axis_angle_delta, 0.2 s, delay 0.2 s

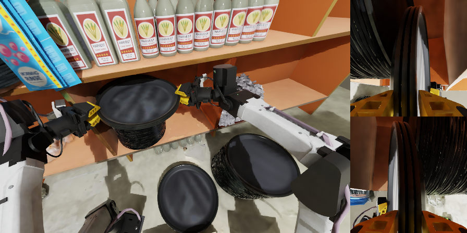R 416 91 580, 21 97 -16, 8 -18 -98, 21. L 266 365 602, 93 -28 -23, 16 -27 95, 21. Camera -6 18 865, 70 17 -69, 15 -98 -8

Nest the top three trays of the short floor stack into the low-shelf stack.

right position: 1.5 4.0 3.2; rotation: 0.98 0.10 0.19 6.5; gripper: 1.6
left position: 1.9 1.9 0.2; rotation: -0.80 -0.58 0.17 4.9; gripper: 1.6
